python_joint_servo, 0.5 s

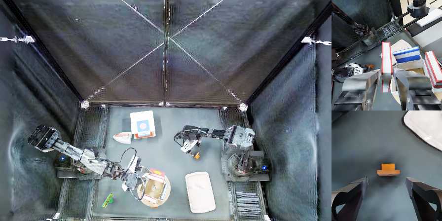R joints -25 16 22 10 80 15, 78 -201 62, -34 -37 -87, -73 69 -1, 55. L joints -23 -21 21 25 39 -5, -109 69 338, -7 -82 -57, -87 33 -37, 18. Camera -224 9 1256, 44 -1 -90, 1 -100 2
right.servo_j([-0.428, 0.287, 0.379, 0.171, 1.390, 0.266])
right.gripper.move(0.055)
left.servo_j([-0.406, -0.372, 0.365, 0.442, 0.689, -0.087])
left.gripper.move(0.018)

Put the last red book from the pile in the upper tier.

right.gripper.move(0.056)
left.servo_j([-0.201, -0.315, 0.247, -0.055, 0.760, 0.196])
left.gripper.move(0.000)
